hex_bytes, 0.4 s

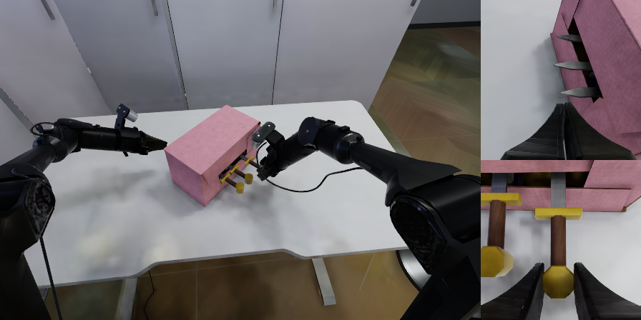R 64 533 432, -40 86 31, 62 0 78, 22. L -225 502 494, 74 55 39, 61 -29 -74, 0. Camera 607, 0 76 65, 100 0 0

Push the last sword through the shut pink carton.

8577FF85D800800800FFF800800800800800800FFF
